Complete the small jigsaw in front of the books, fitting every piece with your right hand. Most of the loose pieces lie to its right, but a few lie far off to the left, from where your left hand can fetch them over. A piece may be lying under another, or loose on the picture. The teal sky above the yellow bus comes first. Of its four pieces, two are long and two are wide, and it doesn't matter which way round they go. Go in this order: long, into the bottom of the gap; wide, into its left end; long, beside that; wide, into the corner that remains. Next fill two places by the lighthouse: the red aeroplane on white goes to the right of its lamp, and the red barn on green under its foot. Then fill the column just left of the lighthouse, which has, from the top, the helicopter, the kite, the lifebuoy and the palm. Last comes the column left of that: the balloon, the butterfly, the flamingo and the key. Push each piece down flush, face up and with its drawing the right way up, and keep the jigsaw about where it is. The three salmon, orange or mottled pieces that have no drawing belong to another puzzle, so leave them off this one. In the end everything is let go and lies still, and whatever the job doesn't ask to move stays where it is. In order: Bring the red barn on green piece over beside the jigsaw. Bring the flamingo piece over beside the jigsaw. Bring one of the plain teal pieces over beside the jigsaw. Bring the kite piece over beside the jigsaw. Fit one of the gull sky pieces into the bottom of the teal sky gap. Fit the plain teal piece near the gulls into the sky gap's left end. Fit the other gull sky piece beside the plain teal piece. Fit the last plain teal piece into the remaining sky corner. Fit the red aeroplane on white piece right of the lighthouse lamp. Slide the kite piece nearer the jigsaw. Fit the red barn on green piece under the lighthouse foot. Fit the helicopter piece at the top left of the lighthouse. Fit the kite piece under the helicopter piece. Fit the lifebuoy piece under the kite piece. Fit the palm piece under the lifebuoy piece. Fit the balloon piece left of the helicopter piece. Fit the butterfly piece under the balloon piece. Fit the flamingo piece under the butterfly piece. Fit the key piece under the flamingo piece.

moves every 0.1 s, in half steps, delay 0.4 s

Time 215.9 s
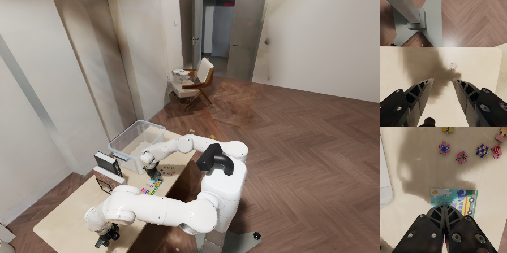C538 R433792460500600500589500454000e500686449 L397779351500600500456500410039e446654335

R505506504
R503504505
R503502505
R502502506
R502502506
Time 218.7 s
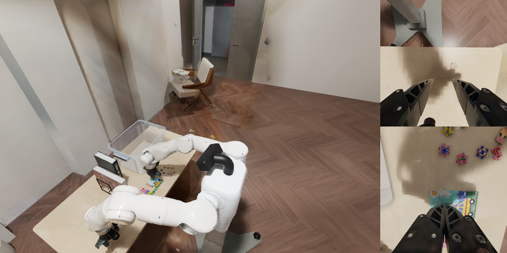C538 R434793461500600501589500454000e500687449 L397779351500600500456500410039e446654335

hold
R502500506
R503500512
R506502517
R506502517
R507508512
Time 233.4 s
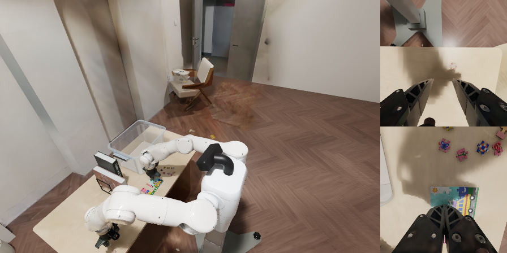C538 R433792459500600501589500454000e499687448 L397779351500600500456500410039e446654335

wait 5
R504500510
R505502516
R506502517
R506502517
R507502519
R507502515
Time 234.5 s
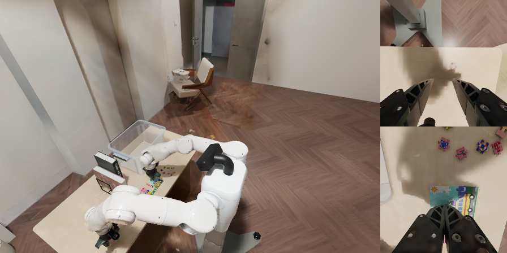C538 R433792459500600500589500454000e499687448 L397779351500600500456500410039e446654335

R505506508
R505510504
R504508502
R504506502
R504504502
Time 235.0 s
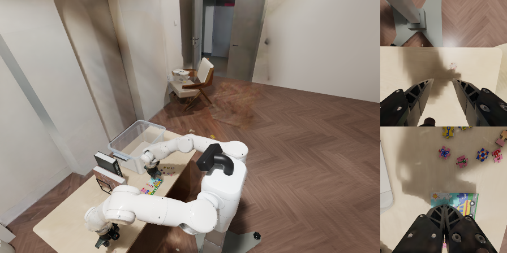C538 R434793462500600500589500454000e500687450 L397779351500600500456500410039e446654335

R504504502
R504502502
R502502503
hold
hold
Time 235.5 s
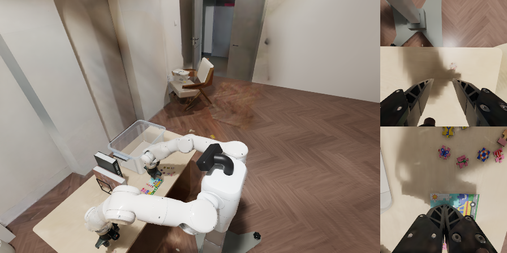C538 R434794462499600500589501454000e500687450 L397779351500600500456500410039e446654335

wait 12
R498492501
R496484500
R512476504500516500528
R530470507498534501528
R547466515498538501519
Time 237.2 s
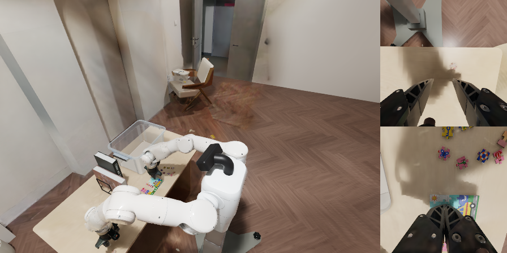C538 R435794463500600500589500454000e500687450 L397779351500600500456500410039e446654335

R554464522498536501500
R540474515497524499500
R541478519498522501500
R549480526499528503500
R551480529500526500500
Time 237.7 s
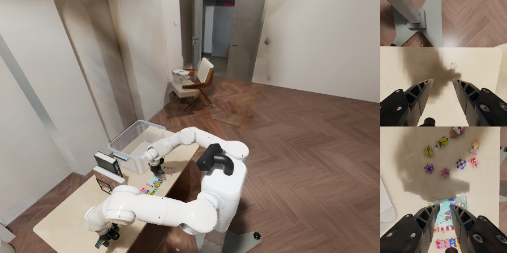C538 R442788465500600501577500436027e504677457 L397779351500600500456500410039e446654335

R524486511500544500500
R502492499498566501500
R498498494498572501500
R500500496498572501500e504504507
R500498493497572499500e497494495
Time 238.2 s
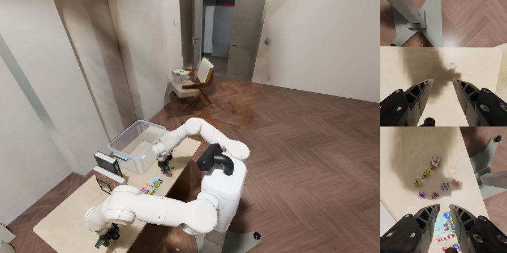C538 R454784472500600501557500418027e513668467 L397779351500600500456500410039e446654335

R500498504502572499500
R499496506502572499500
R500496504502572499500
R499496506503572501500
R500496504502572499500
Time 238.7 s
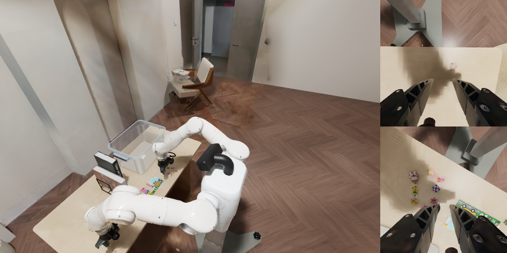C538 R454784471500600499493499400027e515670470 L397779351500600500456500410039e446654335

R524498520500552500500
R546496539500534500500
R550496542499526498500
R540504541500528500500
R538512545500530500500
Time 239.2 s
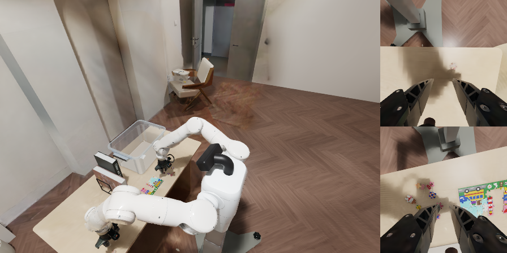C538 R454784471500600500434500425027e515669470 L397779351500600500456500410039e446654335

R534512538501524497500
R524516530499522498500
R517518527500522500500
R517516527500522500500
R512512519499516498500
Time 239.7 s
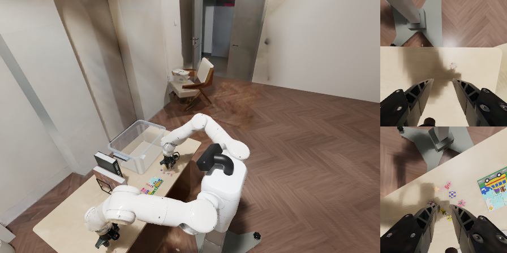C538 R464785482500600500416500445027e522667476 L397779351500600500456500410039e446654335

R509508514499510498500
R505508511500512500500
R505510511500516500500
R504510510500516500500
R501510509500516500500
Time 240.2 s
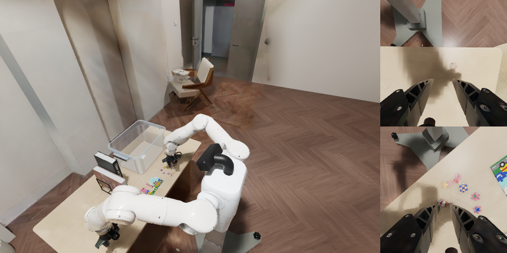C538 R468788488500600500409500459027e525670478 L397779351500600500456500410039e446654335

R501510509500516500500
R500506504499510498500
hold
hold
hold
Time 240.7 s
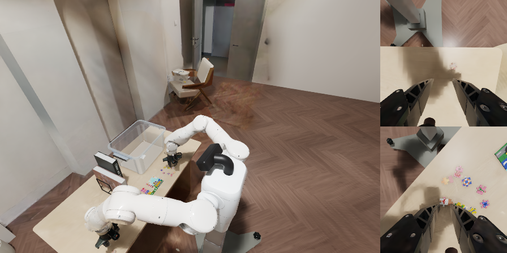C538 R468791491500600501404500472027e525672478 L397779351500600500456500410039e446654335

hold
hold
hold
hold
hold
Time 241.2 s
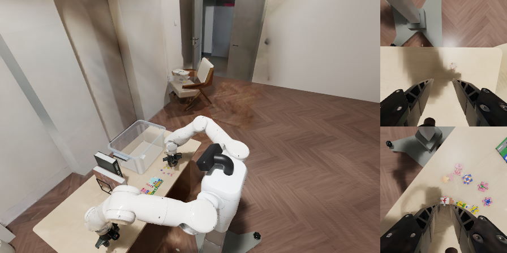C538 R468792491500600500403501475027e524674478 L397779351500600500456500410039e446654335

R498504501
R497508499
R499510498
R499510498
R498506501
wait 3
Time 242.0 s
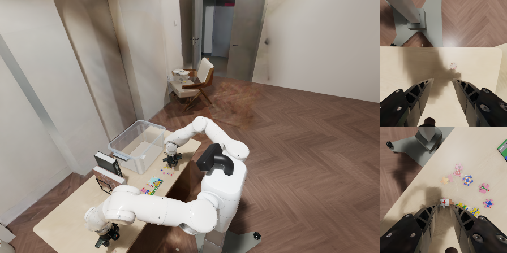C538 R468793491501600500403501475027e524674478 L397779351500600500456500410039e446654335

hold
hold
R498500501501500502487
R500500500501500502487
R503500501500500500493
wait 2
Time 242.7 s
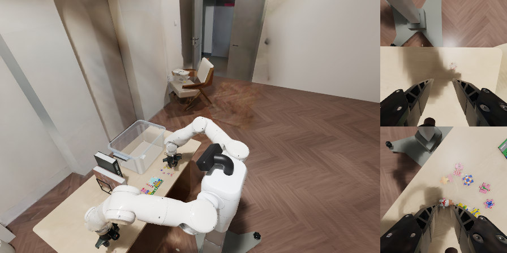C538 R468794491500600500403500475024e524675478 L397779351500600500456500410039e446654335

hold
R501500502500500500507
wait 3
R500492500
R500484500
R488482500
R480488498
R475492494
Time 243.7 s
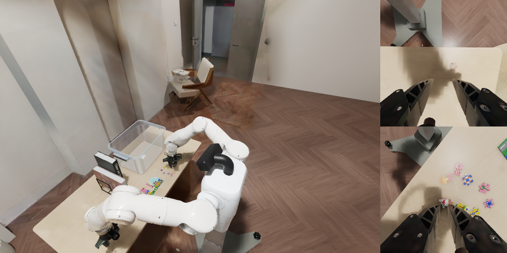C538 R468794491500600500403500475018e524675478 L397779351500600500456500410039e446654335

R486496492
R487498494
R485498495
R481498493
R482496495
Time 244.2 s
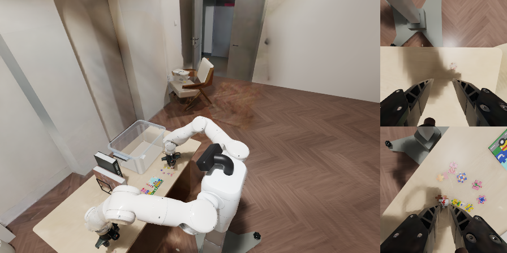C538 R466791491500600500403500475018e523674477 L397779351500600500456500410039e446654335

R484498494
R491500494
R497500495
R497500495
R497500495
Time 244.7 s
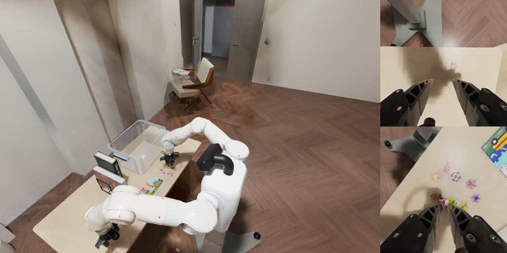C538 R462790491500600500403500475018e521675476 L397779351500600500456500410039e446654335

R497500495
hold
hold
hold
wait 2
R487494487500516500500
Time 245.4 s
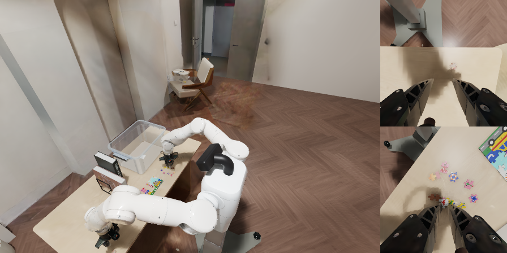C538 R462790491500600500403500475018e520675476 L397779351500600500456500410039e446654335

R472486475500530500500
R455486460500528500500
R448488452500526500500
R457492458500518500500
R458496460501516502500
R453498456500520500500
R448498448498522501500
R445502450501522502500
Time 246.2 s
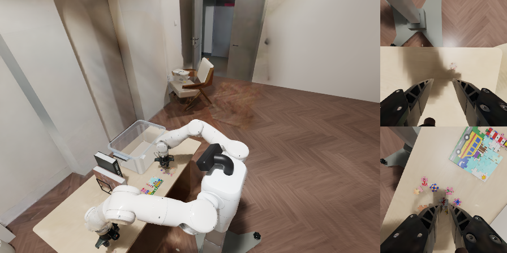C538 R454788483501600500400501496018e516676472 L397779351500600500456500410039e446654335

R447508450500520500500
R447510446500520500500
R469506470500514500500
R471508473500512504500
R468510475502518506500
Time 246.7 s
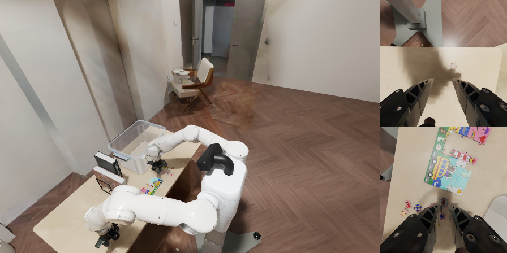C538 R441787471500600500401500517018e508682463 L397779351500600500456500410039e446654335

R466512465502516506500
R471510473500514504500
R478508481500514504500
R484508486500514504500
R487508487500512504500
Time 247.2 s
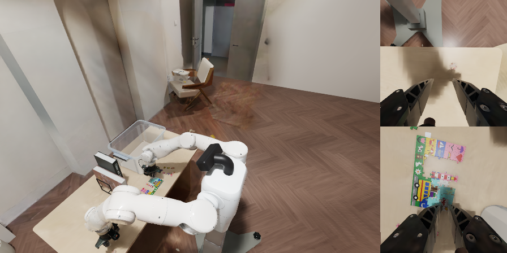C538 R432789462498600501405498531018e503688454 L397779351500600500456500410039e446654335

R488506489500510504500
R489506490499510503500
R491506494501508502500
R495510496
R497510499
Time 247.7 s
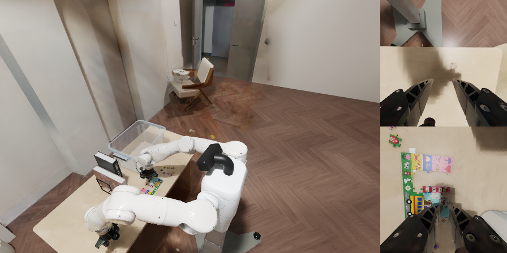C538 R427791457494600501410494542018e501692450 L397779351500600500456500410039e446654335

R500508500
R501502502
hold
hold
R499498506
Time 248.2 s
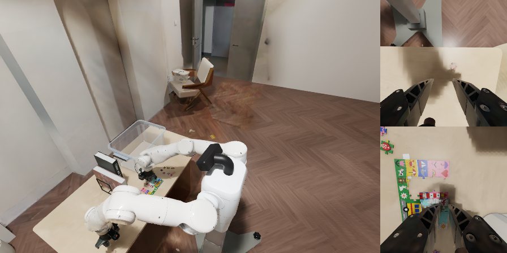C538 R425793455493600502412493546018e500694448 L397779351500600500456500410039e446654335

R499500506
R498498504
hold
hold
hold
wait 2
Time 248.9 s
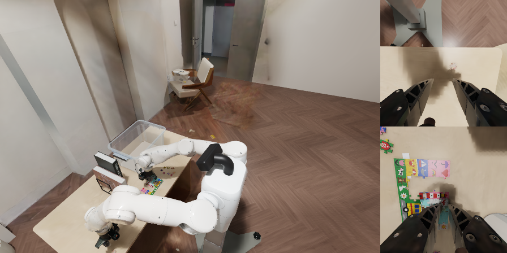C538 R426793455493600502412493546018e500695448 L397779351500600500456500410039e446654335

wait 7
R500500500499500503514
R500500500499500503505
hold
hold
hold
hold
hold
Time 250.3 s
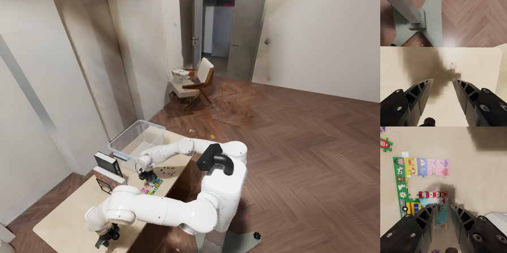C538 R426793456492600502412492546025e501694449 L397779351500600500456500410039e446654335

R496500498
R493498493
R494498490
R500502493500500500476
R501502497500500500476
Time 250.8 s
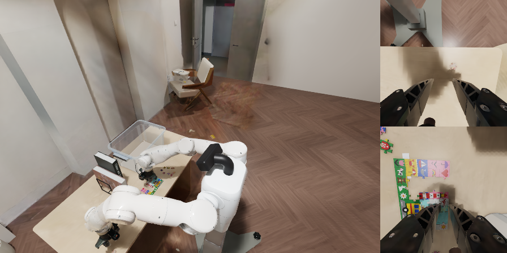C538 R425793456492600502412492546023e501694449 L397779351500600500456500410039e446654335

R502502499500500500490
hold
hold
hold
R501504502
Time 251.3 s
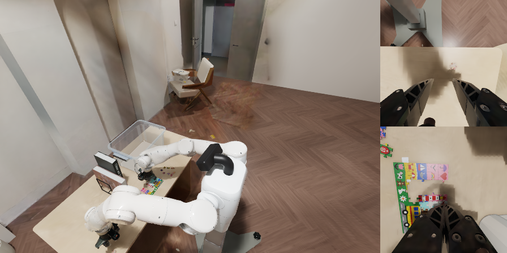C538 R424793454492600502412492546000e500694448 L397779351500600500456500410039e446654335

R503508501
R503508498
R503506498
R503504498
R503504498
R502504499
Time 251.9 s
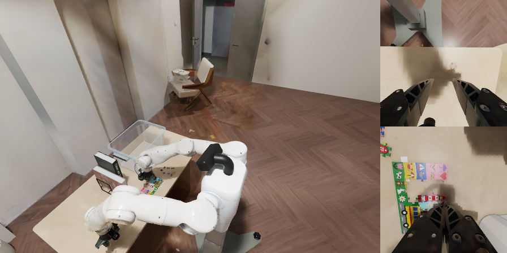C538 R424793455491600502412491547000e500694448 L397779351500600500456500410039e446654335

hold
hold
hold
hold
hold
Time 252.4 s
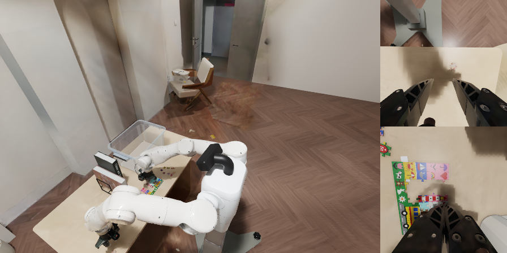C538 R425794454491600502412491547000e501694448 L397779351500600500456500410039e446654335

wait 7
R498492501
R497484502
R516476514498500494540
R534474528498500489540
R545470540499500491529
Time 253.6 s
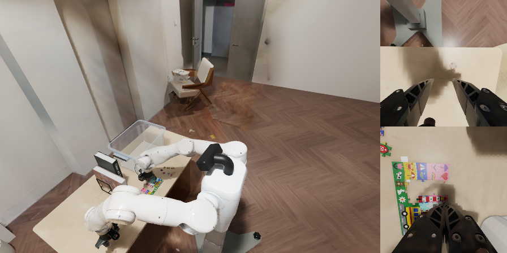C538 R425794454492600502412492546000e501694448 L397779351500600500456500410039e446654335

R553468542498500494509
R554466544500502496500
R533476529
R532478525
R540478526
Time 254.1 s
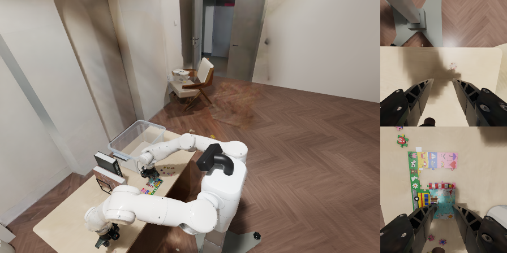C538 R433789459499600500411499546038e503689455 L397779351500600500456500410039e446654335

R540474534
R530478526
R523482521
R518486517
R515488516
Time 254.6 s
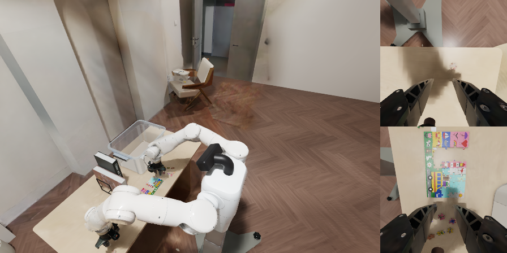C538 R444784466501600499411501547039e511679467 L397779351500600500456500410039e446654335

R511490514
R510490512
R509490511
R509490514
R509490514
